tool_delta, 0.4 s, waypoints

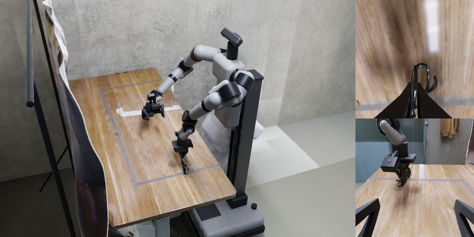R -124 1103 1623, 35 0 -94, -94 0 -35, 89. L 23 1204 1397, -1 100 -1, 98 2 19, 6. Camera 1252, 0 56 83, 100 0 0

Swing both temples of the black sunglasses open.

R500500500500499500500 L501499472501500499494
